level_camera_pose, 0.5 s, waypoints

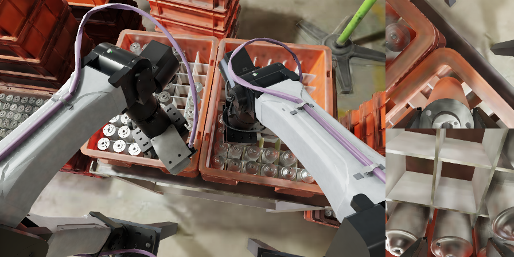R 44 562 200, -17 98 4, -2 4 -100, 39. L -85 497 142, 26 93 -25, -81 7 -59, 33. Camera 666, -9 93 35, 100 10 0
R511640300483598504498504400039 L479624286526593475419507441033

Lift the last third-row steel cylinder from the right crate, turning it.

R509645300484599499498498400039 L479632286521591465419496441018
